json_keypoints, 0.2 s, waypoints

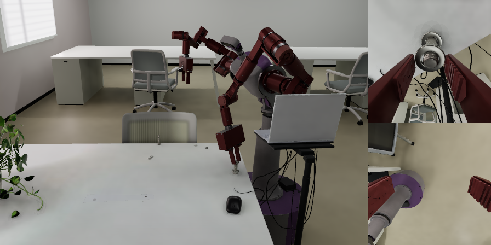R 289 -415 283, 2 3 -100, -5 -100 -3, 92. L 333 407 71, -14 28 -95, -88 -48 -1, 35. Camera 1087 1738 816, -32 -88 -34, -94 34 0
{"right": {"points": [286.4, -419.0, 402.7, 291.5, -359.1, 284.7, 286.3, -470.9, 280.9]}, "left": {"points": [350.2, 373.9, 185.5, 309.1, 394.0, 71.2, 357.2, 420.4, 71.8]}}

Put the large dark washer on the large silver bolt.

{"right": {"points": [286.4, -418.8, 402.8, 291.5, -359.1, 284.7, 286.3, -470.9, 281.0]}, "left": {"points": [345.2, 379.1, 173.9, 311.6, 396.5, 58.0, 349.7, 417.6, 58.3]}}
